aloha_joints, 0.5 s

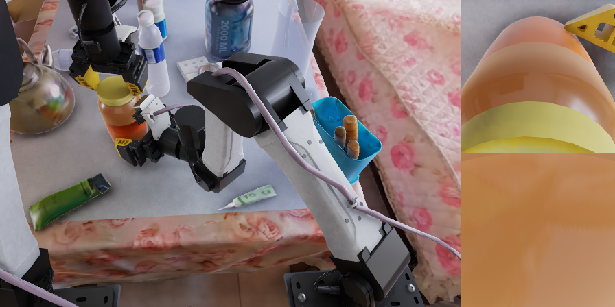R joints 39 149 58 80 -18 -3, 378 144 39, 52 84 -16, 85 -53 0, 83. L joints -12 118 99 -71 1 1, 388 158 155, 0 0 -100, -20 -98 0, 69. Camera -91 -1 608, 57 -9 -82, -8 -100 6
[-0.202, 2.064, 1.733, -1.246, 0.010, 0.012, 0.73, 0.681, 2.595, 1.020, 1.397, -0.321, -0.056, 0.88]

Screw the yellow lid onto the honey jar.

[-0.206, 2.072, 1.727, -1.241, -0.003, 0.865, 0.62, 0.683, 2.593, 1.019, 1.394, -0.317, -0.053, 0.79]
